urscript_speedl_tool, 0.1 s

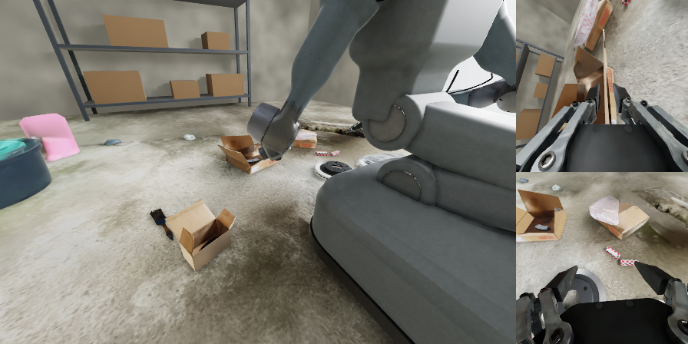R 534 349 1136, -50 62 60, 75 -3 66, 101. L 107 440 1023, 15 45 88, 43 77 -47, 25. Camera 569, 0 48 88, 100 0 0

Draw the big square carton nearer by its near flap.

speedl(in_tool([0.000, 0.000, 0.000, 0.00, 0.00, 0.00]), a=5) # right
rq_move(0) # right
speedl(in_tool([0.000, 0.000, 0.000, 0.00, 0.00, 0.00]), a=5) # left
rq_move(220) # left
